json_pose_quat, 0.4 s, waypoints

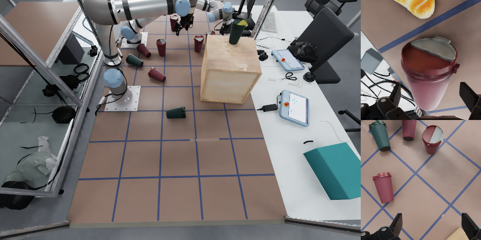R 462 -63 351, -20 21 -96, 73 68 0, 89. L 930 309 79, 30 19 -93, -86 48 -18, 88. Camera 422 -1121 993, 2 48 -87, 100 -2 1
{"right": {"position": [0.462, -0.063, 0.351], "rotation": [0.137, -0.395, -0.907, -0.058], "gripper": 0.089}, "left": {"position": [0.930, 0.309, 0.079], "rotation": [0.181, -0.509, 0.841, 0.001], "gripper": 0.088}}

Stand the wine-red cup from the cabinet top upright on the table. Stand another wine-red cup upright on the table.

{"right": {"position": [0.462, -0.063, 0.350], "rotation": [0.137, -0.393, -0.907, -0.057]}, "left": {"position": [0.944, 0.319, 0.037], "rotation": [0.180, -0.511, 0.840, 0.000], "gripper": 0.089}}
